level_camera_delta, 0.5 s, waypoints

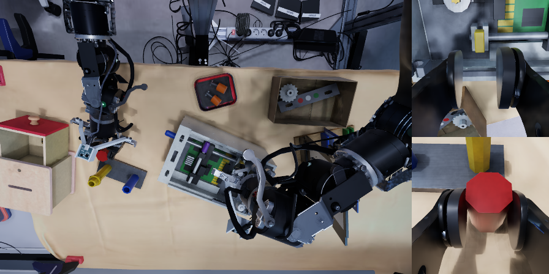R -286 513 -222, -35 42 -84, -92 0 39, 32. L 78 411 -227, -12 96 -26, -92 -1 40, 26. Camera 553, -2 95 -32, 100 2 0

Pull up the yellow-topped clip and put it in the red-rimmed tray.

R506488511500500500518 L499537493500500500501
